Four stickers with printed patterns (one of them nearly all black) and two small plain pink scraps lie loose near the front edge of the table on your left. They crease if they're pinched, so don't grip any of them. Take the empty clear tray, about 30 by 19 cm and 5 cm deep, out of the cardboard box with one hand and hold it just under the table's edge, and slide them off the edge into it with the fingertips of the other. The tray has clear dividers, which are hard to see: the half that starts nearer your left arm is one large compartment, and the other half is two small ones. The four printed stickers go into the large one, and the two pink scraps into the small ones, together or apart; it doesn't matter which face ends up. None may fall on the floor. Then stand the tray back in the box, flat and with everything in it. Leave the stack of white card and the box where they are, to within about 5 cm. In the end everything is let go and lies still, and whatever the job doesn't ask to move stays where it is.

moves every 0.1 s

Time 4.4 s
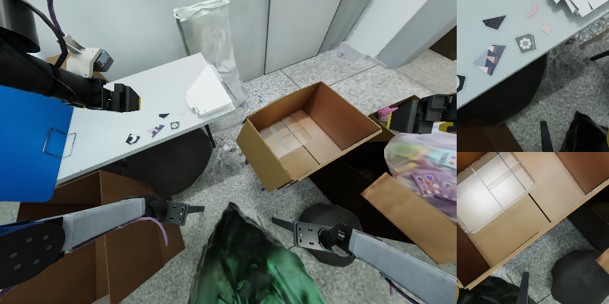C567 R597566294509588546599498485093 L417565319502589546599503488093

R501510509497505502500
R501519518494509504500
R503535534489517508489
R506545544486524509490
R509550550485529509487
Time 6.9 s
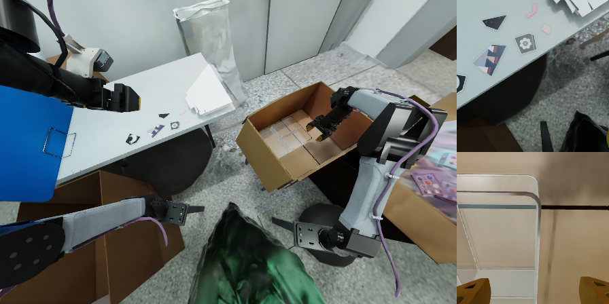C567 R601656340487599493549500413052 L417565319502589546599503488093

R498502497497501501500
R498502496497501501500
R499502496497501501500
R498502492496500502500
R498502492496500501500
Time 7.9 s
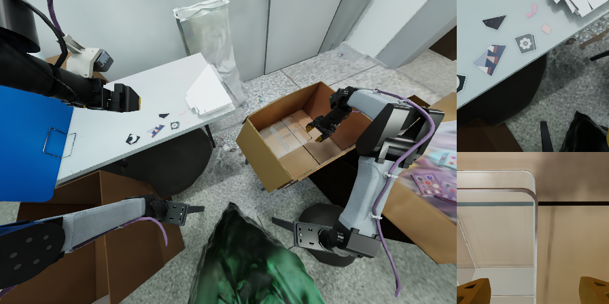C567 R600656339485598491549499413052 L417565319502589546599503488093

hold
hold
R501512500500500500493
R501524500500500500493
R501533500500500500491
R501539501501500500494
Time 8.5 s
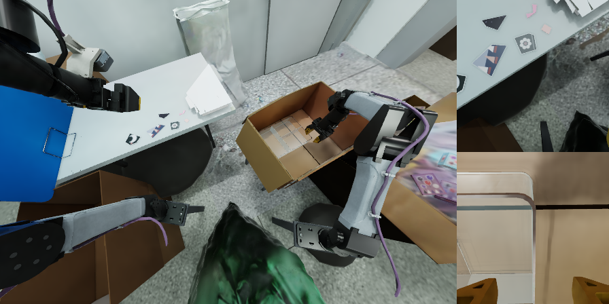C567 R600661338485598489549497413041 L417565319502589546599503488093

R501538502502500500493
R502535504
R502533506503500499494
R502532505503500499500
R502524505503500499492
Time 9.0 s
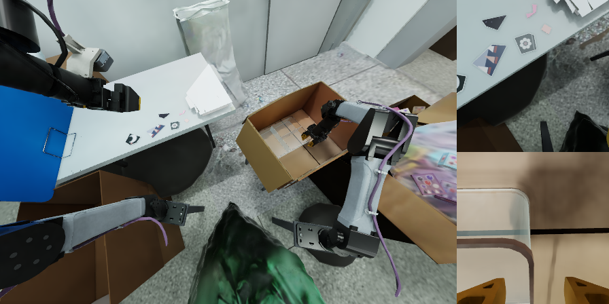C567 R600673337484598487549497413031 L417565319502589546599503488093

R503515505504500499494
R503507506504500499486
R502505505503500499489
R502504504503500499487
R502504504503500499490
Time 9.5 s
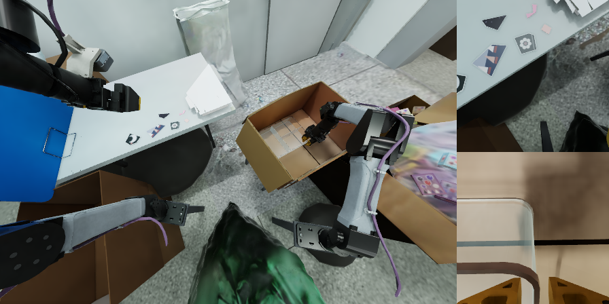C567 R600675338485598489549498413009 L417565319502589546599503488093

R502504503502500499492
R501501502501500499495
R501500502
hold
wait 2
R501490501 L503512508498499500492
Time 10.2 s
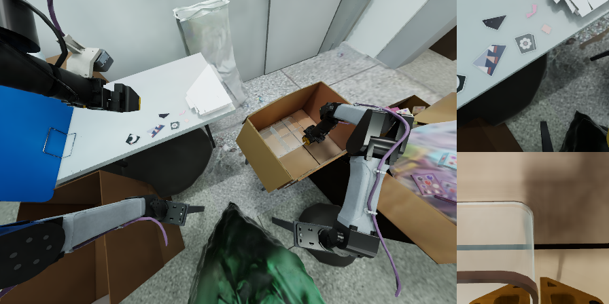C567 R600675338484598490548499412002 L417565319502589546599503488092

R501480501 L505524515496498500492
R501464501 L509543528493496500481
R501449501 L510554540492494500485
R501431501 L511559547493492500477
R501415502 L511560551494491501485
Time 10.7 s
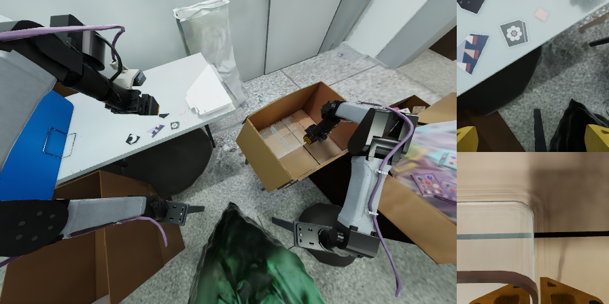C567 R600670337485598488548497412002 L422586328502595531600501491061

R500414504 L511558551495490501477
R500420505 L511558552495490501485
R499440500 L511560550495490501477
R498458496 L511561549494490501484
R497468495 L512557549495491501478
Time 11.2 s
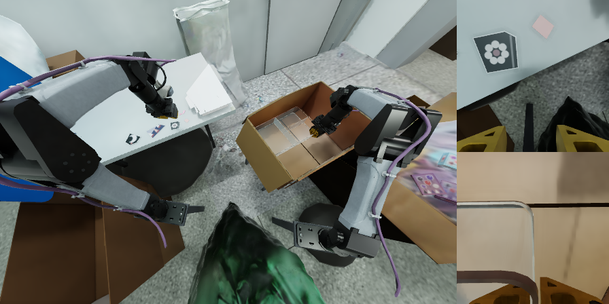C567 R601656339486598490548498412002 L427614345499599516600501500024

R498470497 L512552551496491501486
R499470499 L511538544498493501488
R499470500 L508528534499494501495
R499472501 L505513520500496501500
R499476502 L502502512501497501500
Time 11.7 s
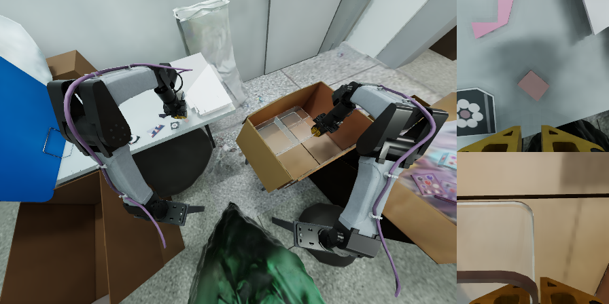C567 R601651339486598489548498412002 L430629357498599510600501507008

R499486502 L501497507
R499497499 L501497505
R499505497 L501498504
R499507498 L501499504
R499507498 L500499503
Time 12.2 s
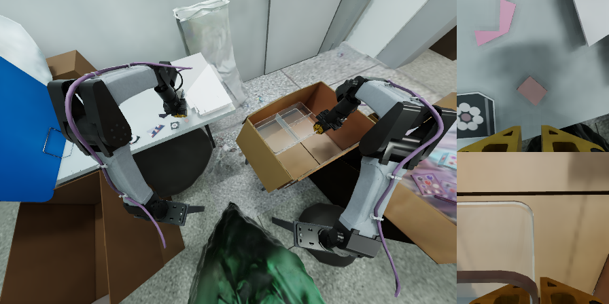C567 R601647339486599491548499412002 L430628358498599512600501508008

R499507499
R500507499 L499502499
R500507499 L500502498
R500506499
R499506499
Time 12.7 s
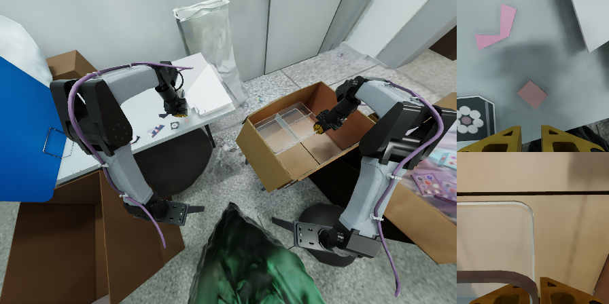C567 R601647339486599491548499412002 L430628359497599512600502508008

R499506499
R502493493501501501499
R506479487502501502499
R511456479505503503499
R517428479511504503499
R519408478515505504499
